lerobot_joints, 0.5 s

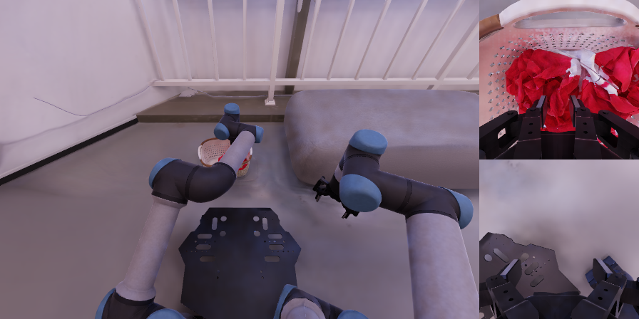R joints -204 -116 116 -89 -90 18, 330 -250 375, -2 2 -100, -68 -74 0, 85. L joints -199 -30 41 -102 -90 65, 849 93 130, 0 -1 -100, -99 -11 0, 28. Camera -42 44 1002, 69 1 -73, 1 -100 -1
{"right_j1.pos": -203.9, "right_j2.pos": -115.9, "right_j3.pos": 116.2, "right_j4.pos": -89.0, "right_j5.pos": -89.7, "right_j6.pos": 18.4, "right_grip.pos": 100, "left_j1.pos": -199.2, "left_j2.pos": -29.6, "left_j3.pos": 41.2, "left_j4.pos": -101.7, "left_j5.pos": -90.2, "left_j6.pos": 64.5, "left_grip.pos": 33}

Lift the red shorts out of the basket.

{"right_j1.pos": -203.9, "right_j2.pos": -115.9, "right_j3.pos": 116.2, "right_j4.pos": -89.0, "right_j5.pos": -89.7, "right_j6.pos": 18.4, "right_grip.pos": 100, "left_j1.pos": -199.2, "left_j2.pos": -29.3, "left_j3.pos": 41.8, "left_j4.pos": -102.4, "left_j5.pos": -90.3, "left_j6.pos": 64.4, "left_grip.pos": 33}
